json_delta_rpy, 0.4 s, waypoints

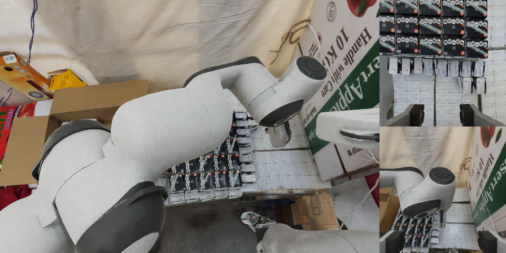R 237 -271 560, 55 0 -83, 0 -100 0, 78. L 382 -271 222, 0 0 -100, 100 -3 0, 38. Camera 111 12 859, 40 -3 -91, -9 -100 0

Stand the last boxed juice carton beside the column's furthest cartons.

{"left": {"position": {"x": 1.8, "y": -2.9, "z": -0.3}, "rotation": {"roll": -0.3, "pitch": 0.0, "yaw": 0.1}, "grip": 0.51}}
